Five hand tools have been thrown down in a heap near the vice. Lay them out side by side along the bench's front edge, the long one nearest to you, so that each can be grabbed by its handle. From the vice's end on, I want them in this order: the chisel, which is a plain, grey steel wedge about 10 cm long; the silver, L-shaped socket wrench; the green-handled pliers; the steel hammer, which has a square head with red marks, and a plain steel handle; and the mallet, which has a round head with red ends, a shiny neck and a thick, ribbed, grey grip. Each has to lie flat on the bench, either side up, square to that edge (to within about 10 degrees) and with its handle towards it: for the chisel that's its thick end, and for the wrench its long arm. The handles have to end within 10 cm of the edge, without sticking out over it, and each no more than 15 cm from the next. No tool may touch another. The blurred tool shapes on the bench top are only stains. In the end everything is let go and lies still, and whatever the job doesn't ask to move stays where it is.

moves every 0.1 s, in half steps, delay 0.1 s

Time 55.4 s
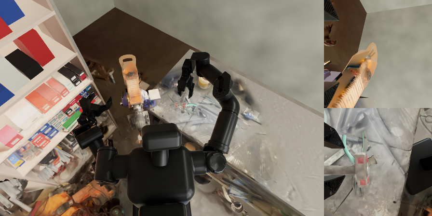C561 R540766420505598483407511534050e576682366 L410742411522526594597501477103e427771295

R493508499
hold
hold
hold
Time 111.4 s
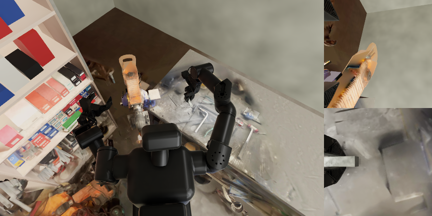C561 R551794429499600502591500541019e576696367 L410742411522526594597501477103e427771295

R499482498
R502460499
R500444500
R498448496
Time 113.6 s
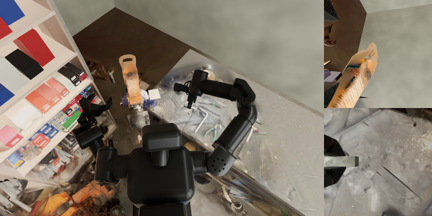C561 R548780406498600501523500597019e596678354 L410742411522526594597501477103e427771295

R501500454500436500490e539492466
R501502454499436498490e538500469
R497506452498434501490
R499510455498438501490
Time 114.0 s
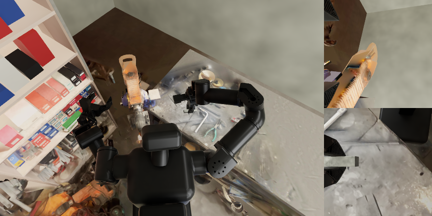C561 R547780398499600500473499596019e603676348 L410742411522526594597501477103e427771295

R501512459499442498490
R501514463499446498490
R500516466498452501490e519516485
R501524472498460501490e516522492
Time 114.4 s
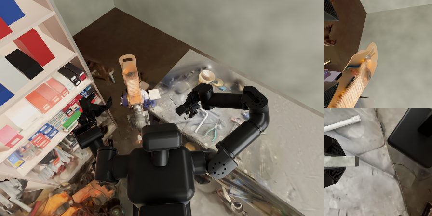C561 R547783390500600500432500573019e607677345 L410742411522526594597501477103e427771295

R497534472498464501490
R500542482500478500490
R502546490500492500490
R501538493
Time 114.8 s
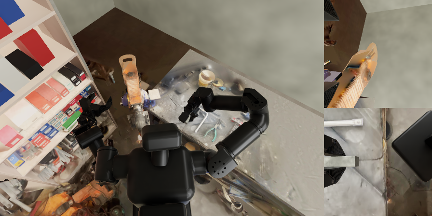C561 R547789387499600500420499560019e608680345 L410742411522526594597501477103e427771295

R500528496
R500514500498500501520
R502506499498500501520
R500502500500500500518
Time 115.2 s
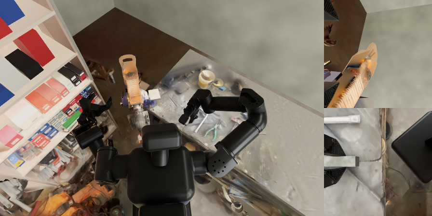C561 R547793386499600499420500560030e607681346 L410742411522526594597501477103e427771295

R499502498500500500508
hold
hold
hold
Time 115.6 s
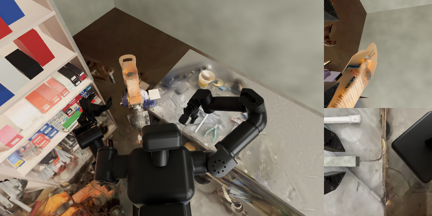C561 R547793386499600499420500560037e607681346 L410742411522526594597501477103e427771295

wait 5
R500474500
R500450500
R499406507
R499376507
R496394514e524488465
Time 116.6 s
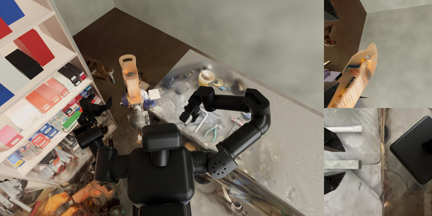C561 R548781385500600497420502560037e610678342 L410742411522526594597501477103e427771295

R495424512e517500477
R496464505
R497486504
hold
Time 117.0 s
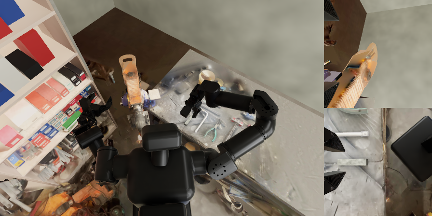C561 R547769386499600499420500560037e613676338 L410742411522526594597501477103e427771295

hold
hold
hold
hold
hold
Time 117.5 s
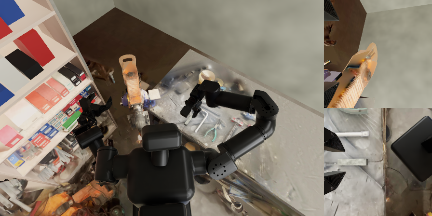C561 R547769386499600499420500560037e613676338 L410742411522526594597501477103e427771295

hold
hold
hold
hold
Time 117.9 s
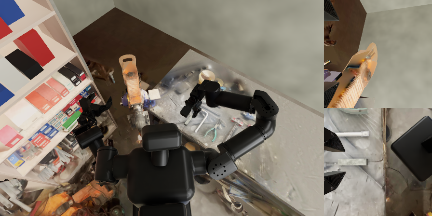C561 R547769386499600499420500560037e613676338 L410742411522526594597501477103e427771295

hold
hold
hold
hold
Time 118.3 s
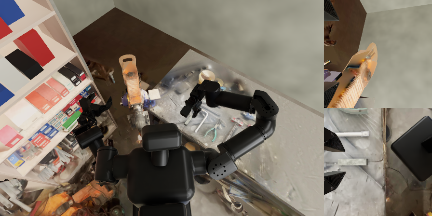C561 R547769386499600499420500560037e613676338 L410742411522526594597501477103e427771295

hold
hold
hold
hold
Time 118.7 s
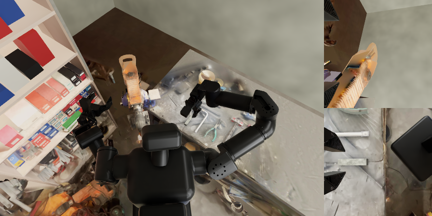C561 R547769386499600499420500560037e613676338 L410742411522526594597501477103e427771295

done
